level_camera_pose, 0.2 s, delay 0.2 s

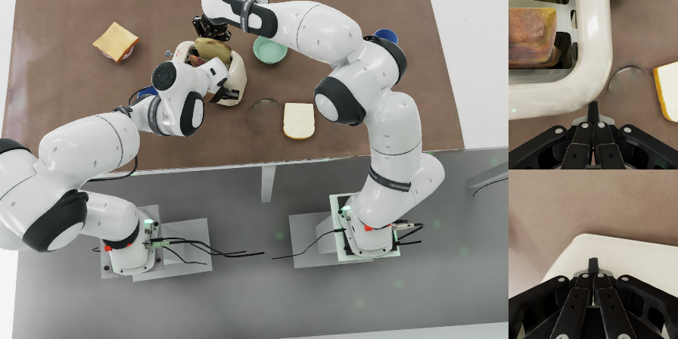R -175 1035 724, -41 90 -14, 89 36 -28, 0. L -86 1043 538, 39 87 30, 90 -30 -30, 0. Camera 1145, -1 96 27, 100 1 0
R456759431459590486589536472000 L479761385539587530590470470000

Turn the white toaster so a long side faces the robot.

R453759423465591479594535496000 L485759388533587538594469491000
